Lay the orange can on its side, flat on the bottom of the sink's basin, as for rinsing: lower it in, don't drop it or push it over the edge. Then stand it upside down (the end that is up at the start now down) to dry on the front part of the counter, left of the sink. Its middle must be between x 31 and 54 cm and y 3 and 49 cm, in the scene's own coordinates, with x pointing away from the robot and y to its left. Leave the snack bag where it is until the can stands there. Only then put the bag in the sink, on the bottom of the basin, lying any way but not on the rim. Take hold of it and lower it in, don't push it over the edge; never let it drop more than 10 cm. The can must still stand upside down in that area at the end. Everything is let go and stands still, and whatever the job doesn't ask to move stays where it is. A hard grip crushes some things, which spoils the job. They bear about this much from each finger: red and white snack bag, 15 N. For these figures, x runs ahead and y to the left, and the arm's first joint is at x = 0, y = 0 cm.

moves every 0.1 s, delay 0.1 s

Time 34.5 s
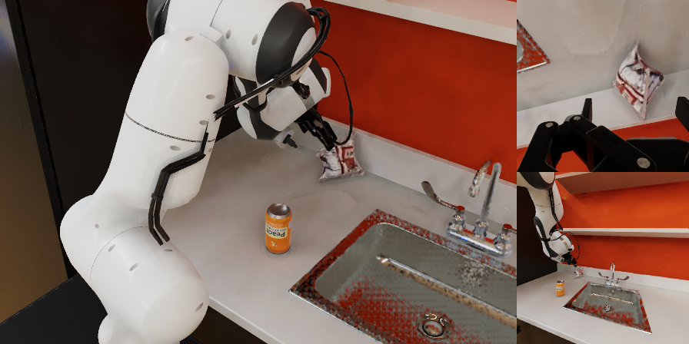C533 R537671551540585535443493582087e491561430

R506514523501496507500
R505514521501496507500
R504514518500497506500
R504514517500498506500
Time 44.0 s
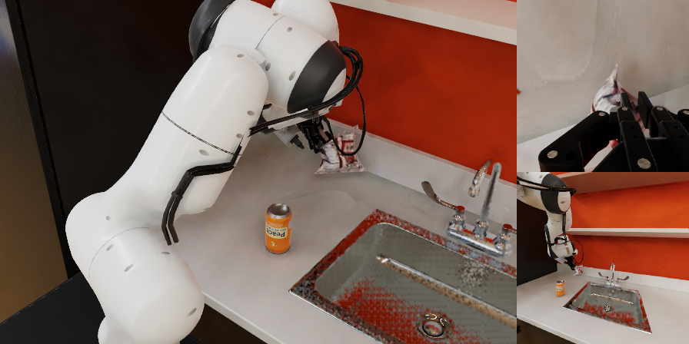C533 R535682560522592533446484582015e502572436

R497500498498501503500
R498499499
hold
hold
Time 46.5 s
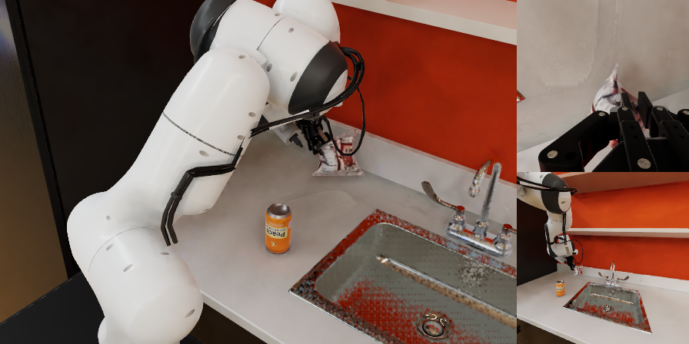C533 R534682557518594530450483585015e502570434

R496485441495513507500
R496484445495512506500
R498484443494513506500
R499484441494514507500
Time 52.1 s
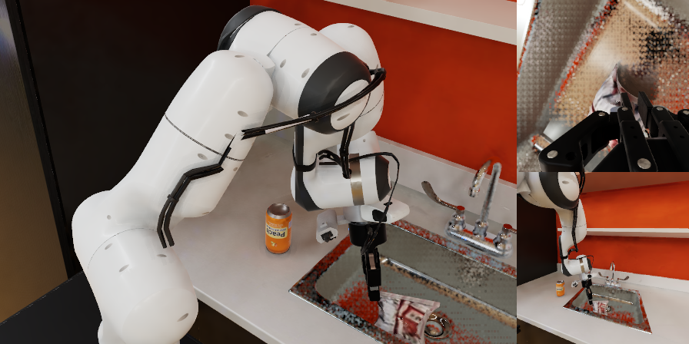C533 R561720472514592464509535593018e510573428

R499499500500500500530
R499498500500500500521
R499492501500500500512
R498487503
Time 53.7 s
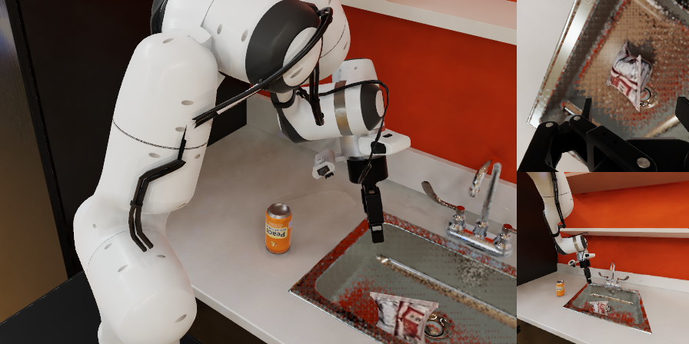C533 R558683476517592463511535593087e492556419

R489497491500499504500
R489499493501499504500
R490499493501499504500
R491498494501499504500
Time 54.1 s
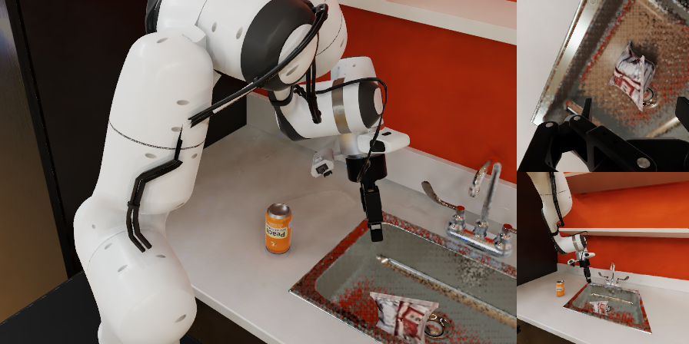C533 R557683475516591463511536593087e490555418

R493497494501499503500
R495497496
R497497498
hold
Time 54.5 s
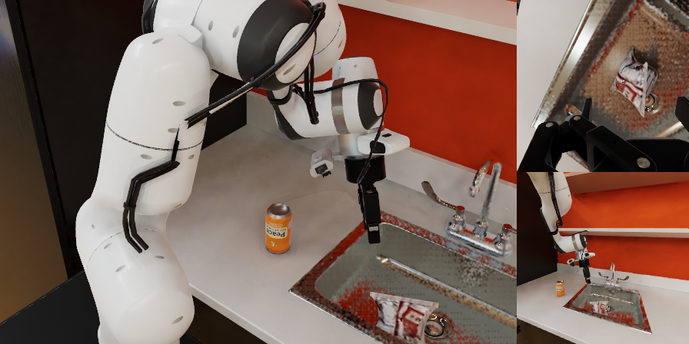C533 R556683473514592463509536593087e490554417

hold
R501502502
R501502502
R501502502
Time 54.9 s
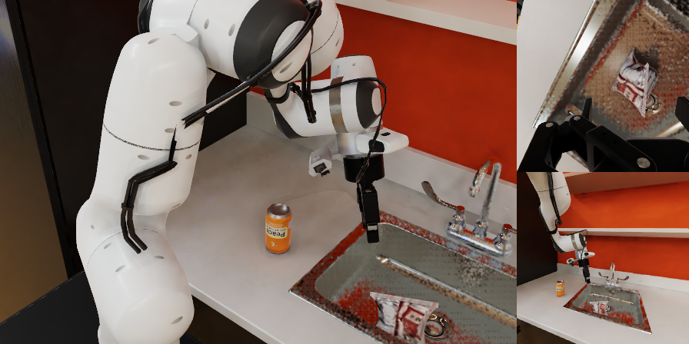C533 R555682473514592464509535593087e489554416

R502502502
R501502502
R501502501
R501502501
R501502501
R501502500
R501502500
R501502500
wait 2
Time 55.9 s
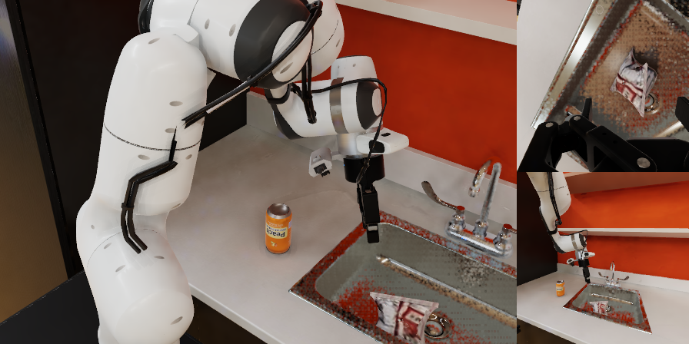C533 R555682473514592464509535593087e489554416

hold
hold
hold
hold
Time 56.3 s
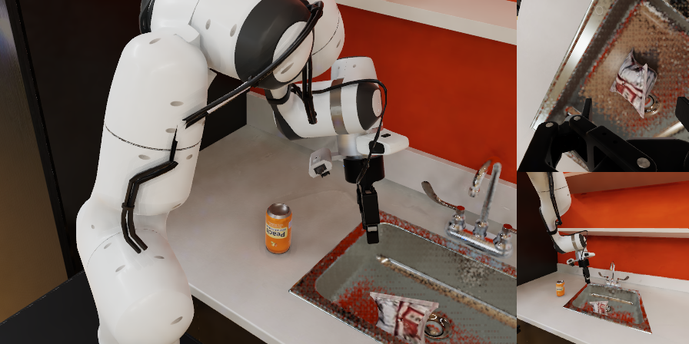C533 R555683473514592464509535593087e489554416

hold
hold
hold
hold
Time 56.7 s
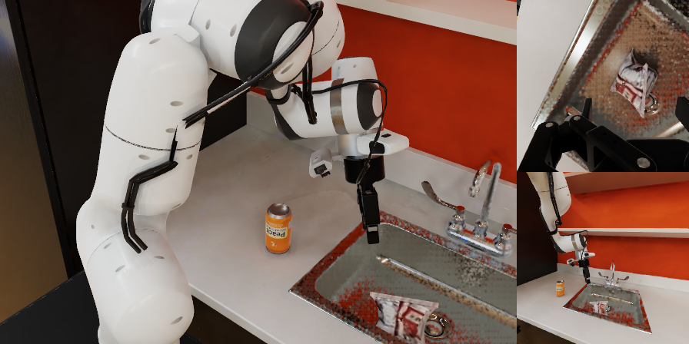C533 R555683473514592464509535593087e489554416

hold
hold
hold
hold
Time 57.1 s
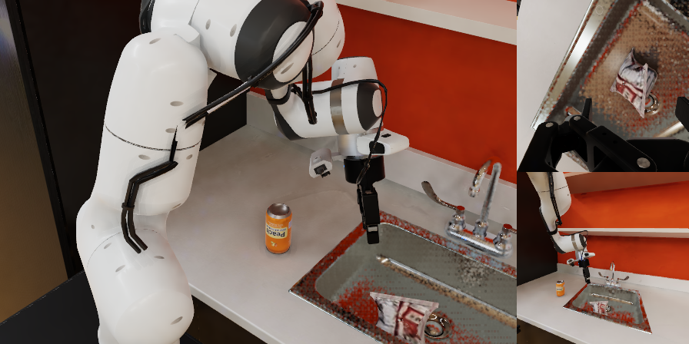C533 R555683473514592464509535593087e489554416

done
